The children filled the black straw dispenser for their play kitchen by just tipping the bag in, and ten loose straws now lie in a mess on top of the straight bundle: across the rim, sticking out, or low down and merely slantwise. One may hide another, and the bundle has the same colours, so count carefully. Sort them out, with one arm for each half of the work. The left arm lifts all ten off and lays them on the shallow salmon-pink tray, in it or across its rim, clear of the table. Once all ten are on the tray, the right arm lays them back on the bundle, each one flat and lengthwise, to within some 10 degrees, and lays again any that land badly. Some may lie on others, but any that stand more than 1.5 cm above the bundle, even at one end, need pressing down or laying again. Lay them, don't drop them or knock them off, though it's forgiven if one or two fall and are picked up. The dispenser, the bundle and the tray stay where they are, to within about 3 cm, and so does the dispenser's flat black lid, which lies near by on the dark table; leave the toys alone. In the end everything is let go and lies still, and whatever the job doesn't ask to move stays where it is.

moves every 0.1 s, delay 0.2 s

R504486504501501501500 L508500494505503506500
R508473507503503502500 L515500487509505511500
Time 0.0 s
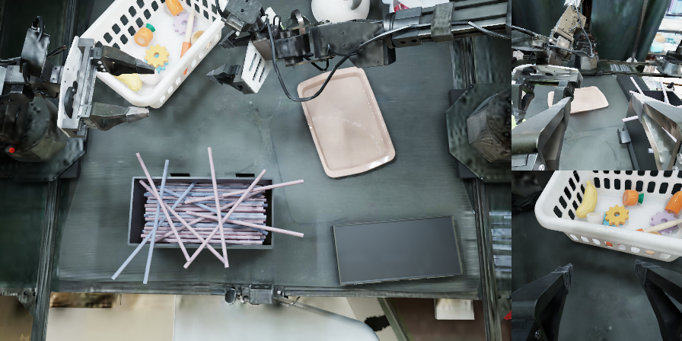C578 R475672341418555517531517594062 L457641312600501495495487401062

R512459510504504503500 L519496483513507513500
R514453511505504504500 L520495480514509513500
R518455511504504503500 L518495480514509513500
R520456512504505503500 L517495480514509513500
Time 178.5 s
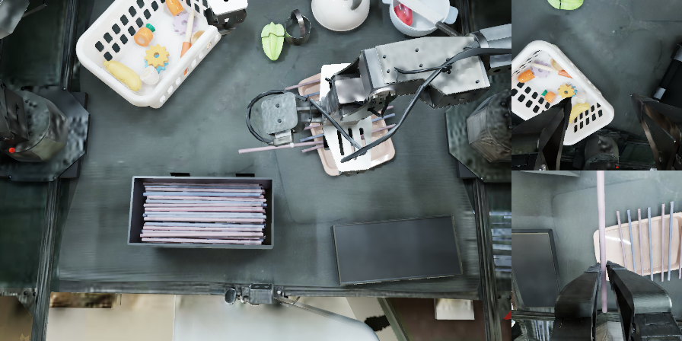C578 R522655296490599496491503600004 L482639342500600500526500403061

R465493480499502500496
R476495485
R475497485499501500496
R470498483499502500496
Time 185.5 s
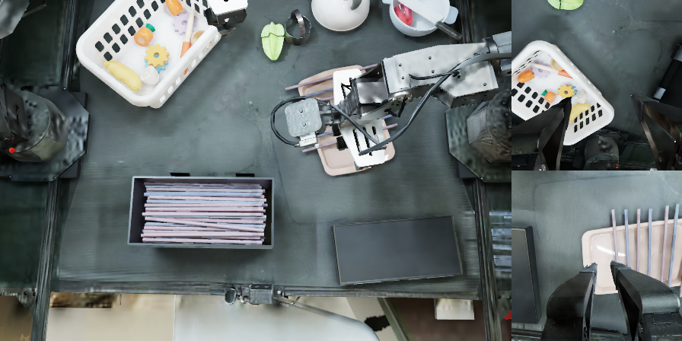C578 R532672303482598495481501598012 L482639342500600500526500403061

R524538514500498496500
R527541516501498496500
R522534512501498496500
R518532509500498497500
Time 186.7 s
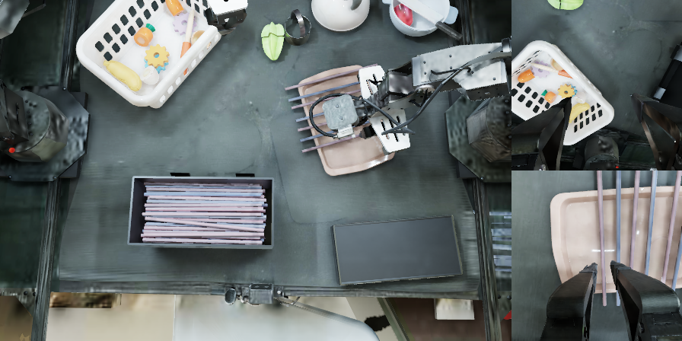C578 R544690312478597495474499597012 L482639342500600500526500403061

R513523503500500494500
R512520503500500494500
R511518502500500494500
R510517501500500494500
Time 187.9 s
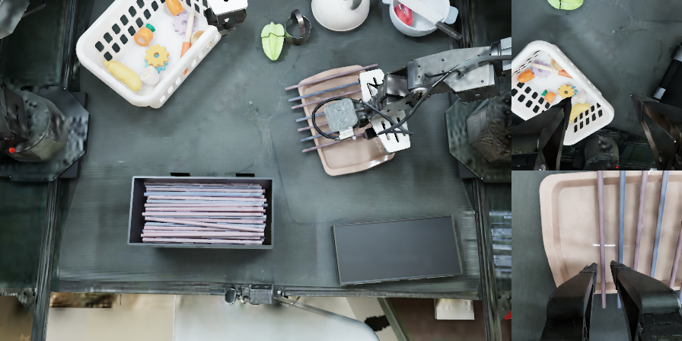C578 R547696313483598495473500596012 L482639342500600500526500403061

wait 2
R501512501
R501524501
R500524501
R499518500
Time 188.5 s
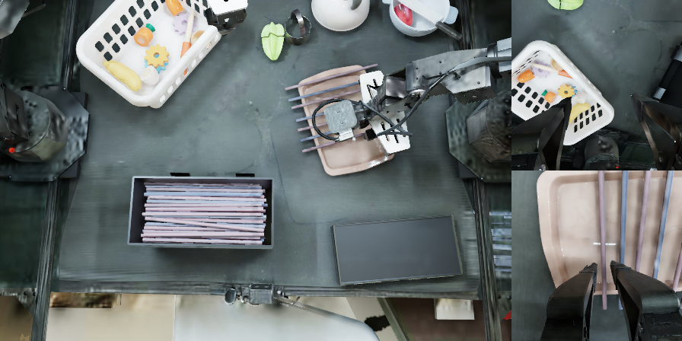C578 R548700313484599495474500596012 L482639342500600500526500403061

R499509500
R499502500
hold
R500499500
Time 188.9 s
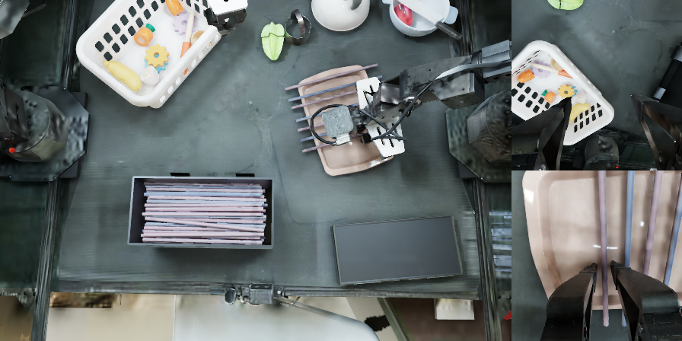C578 R548704314484599495474500597012 L482639342500600500526500403061

R499498500
hold
R499498500500499501488
R499498500500499501488
R500492501
R499486501
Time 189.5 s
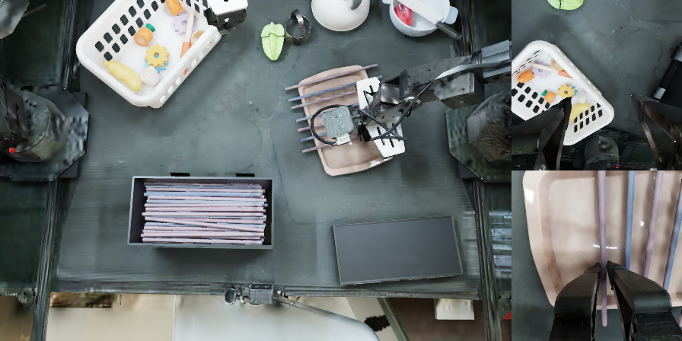C578 R548704314484599495473500596004 L482639342500600500526500403061

R499465500
R496446500
R495458500
R495478501
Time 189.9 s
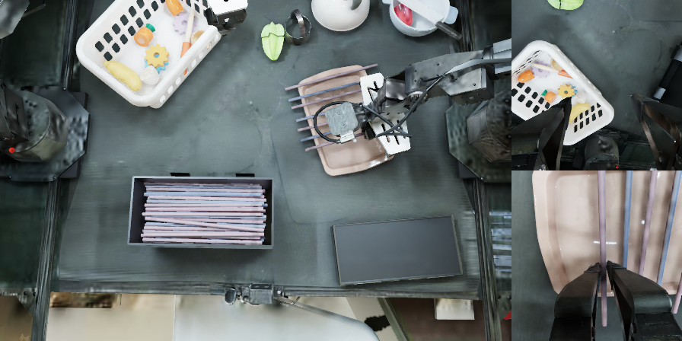C578 R549695313485599495473501596004 L482639342500600500526500403061

R495491501
R494494501
R494495500
R494495501
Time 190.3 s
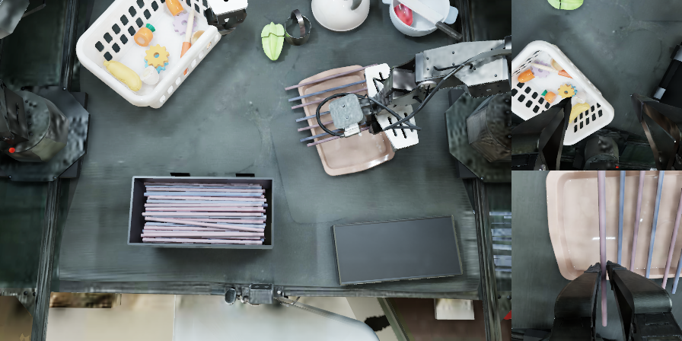C578 R549691314485599495472501596004 L482639342500600500526500403061

R496496500
R497498500
hold
hold
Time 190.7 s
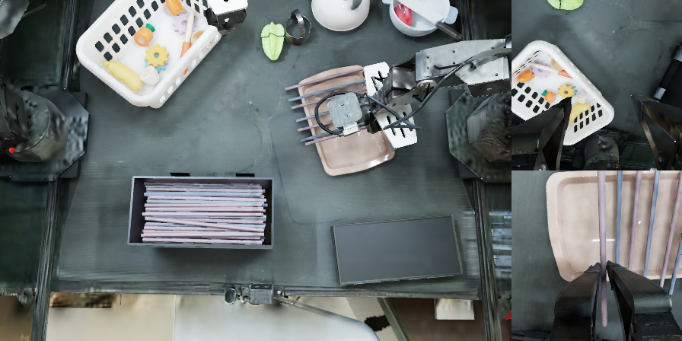C578 R548690314484599495473500596004 L482639342500600500526500403061

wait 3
R499485499500502500496
R498470498499503500496
R489454494500504500496
R482447491500504500496
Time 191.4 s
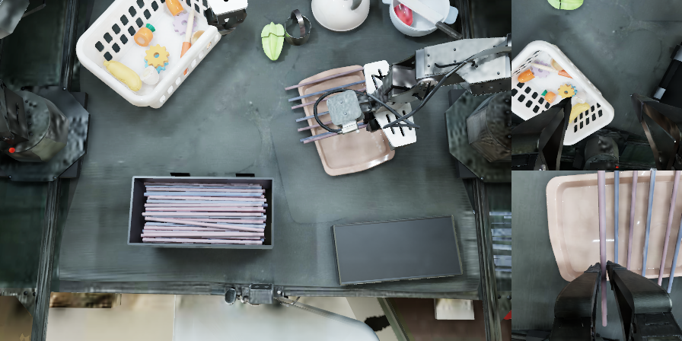C578 R547685314483599495475500597004 L482639342500600500526500403061

R472447484500503500496
R466451480500503500496
R465463479
R466472480500501500496
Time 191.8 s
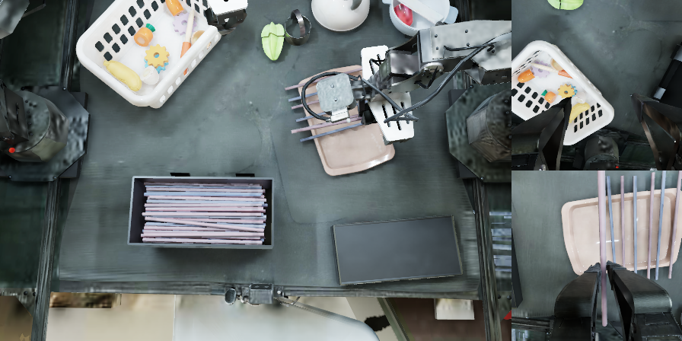C578 R538667310482598497483500598004 L482639342500600500526500403061

R468478482500502499496
R478486487
R478489486
R473488484500501500496
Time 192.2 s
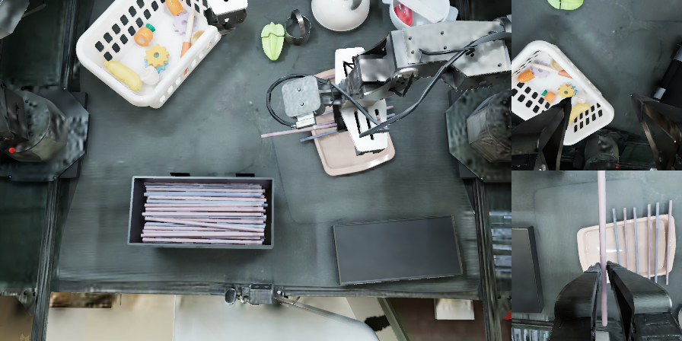C578 R527659304483598497485500599004 L482639342500600500526500403061

R467486480500502500496
R477490485
R477492484501501500496
R472493483
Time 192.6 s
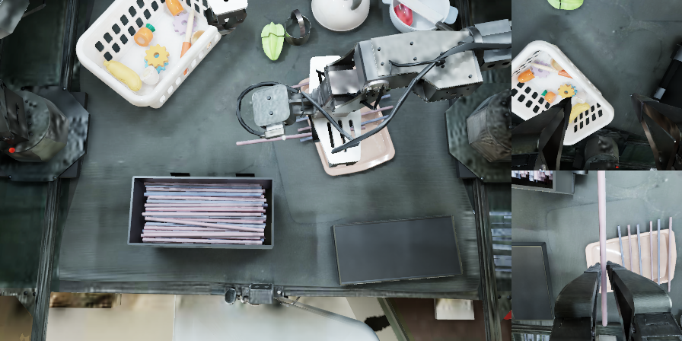C578 R517655299483599497488501599004 L482639342500600500526500403061

R466492479500501500496
R477494485
R477495485500501501496
R472496482500502501496
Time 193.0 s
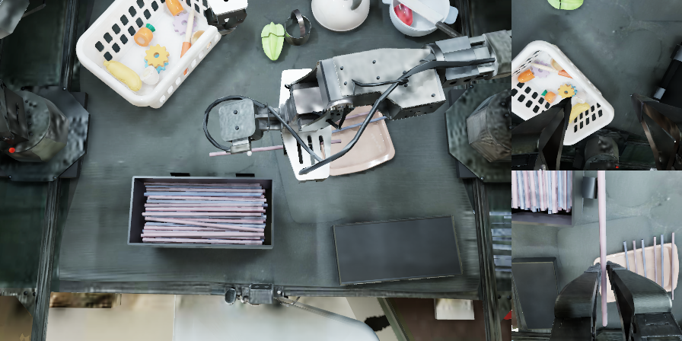C578 R507653293483599498490500600004 L482639342500600500526500403061

R466496478500502501496
R477497484
R478498483500501500496
R472500481
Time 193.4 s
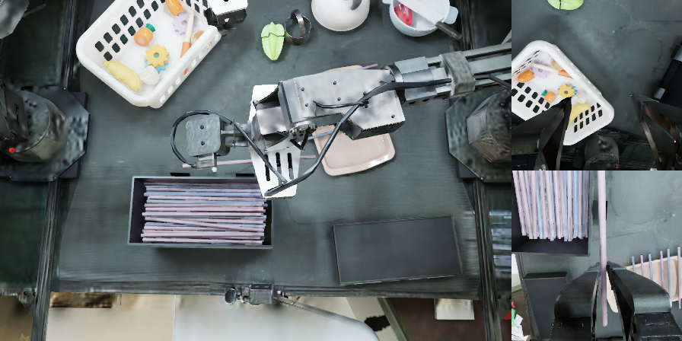C578 R497653288483599498494500600004 L482639342500600500526500403061

R468503478500502501496
R479500484
R481504483
R477509482500501502496
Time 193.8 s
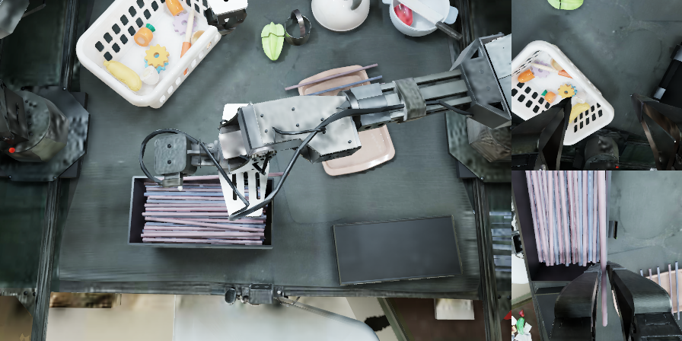C578 R487656282484599499497500600004 L482639342500600500526500403061

R474514480500502502496
R481521480500503501496
R487525483500503501496
R494515488
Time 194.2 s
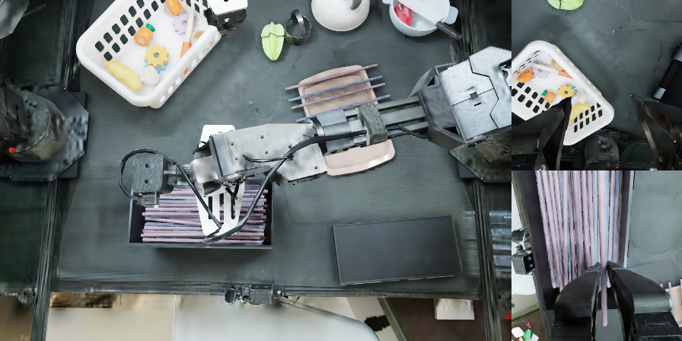C578 R479663276483599500500500600004 L482639342500600500526500403061

R499510492
R504511496500501500496
R505507497
R504497498
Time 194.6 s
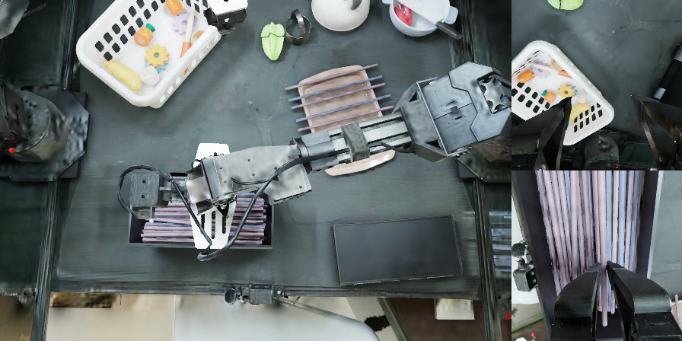C578 R477672274484599500503500600004 L482639342500600500526500403061

R503491497
R503490498
R503490497500499502514
R503489498500499502508
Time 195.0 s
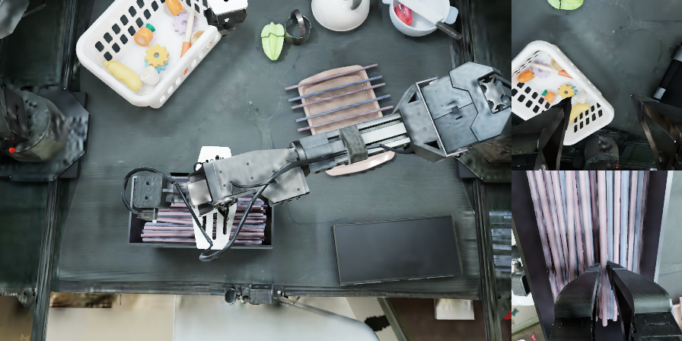C578 R478673274484599500503500600004 L482639342500600500526500403061

R504485497500499501505
R503479499
R503468499
R504459500
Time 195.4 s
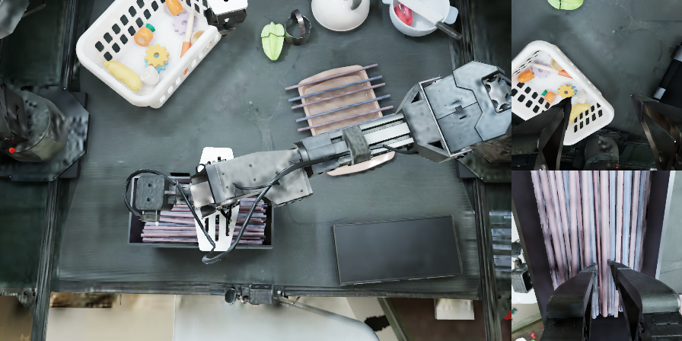C578 R479672273485599501503500600012 L482639342500600500526500403061

R503468499
R501481499
R499489499
R499492500
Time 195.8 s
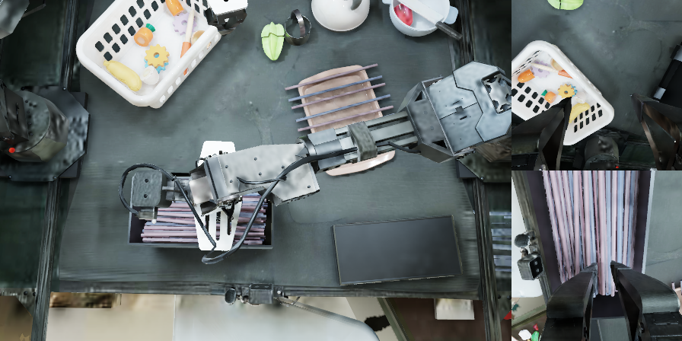C578 R480664273485599501503500600012 L482639342500600500526500403061

R499493499
R499493500
R499493499
R499495500
